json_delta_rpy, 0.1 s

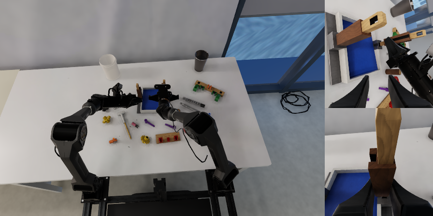R 486 -57 86, 86 -3 -50, -4 -100 -2, 22. L 404 86 128, 31 -76 -57, -16 -63 76, 31. Camera -124 -39 979, 49 0 -87, -5 -100 -3

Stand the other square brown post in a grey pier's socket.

{"right": {"position": {"x": 0.0, "y": -0.1, "z": -2.3}, "grip": 0.00}, "left": {"grip": 0.32}}
